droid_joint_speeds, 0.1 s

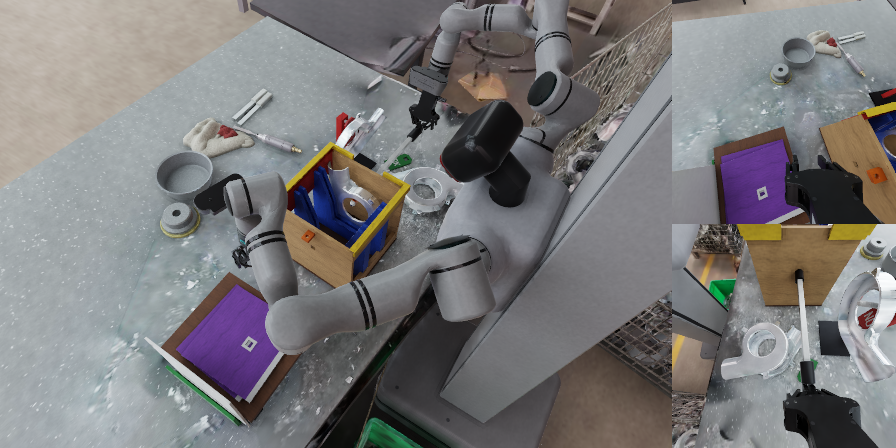R joints 35 48 -127 -76 -69 -75 98, 310 -344 141, 1 26 -97, 100 -4 0, 6. L joints -45 -56 106 90 95 90 -200, 395 286 229, 25 -10 -96, -29 -96 2, 43. Camera -27 595 1090, 31 -46 -83, -83 -56 0

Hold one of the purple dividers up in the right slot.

[0.00, 0.00, 0.00, 0.00, 0.00, 0.00, 0.00, 0.90, 0.18, 0.00, 0.03, 0.13, 0.12, -0.10, -0.23, 0.32]
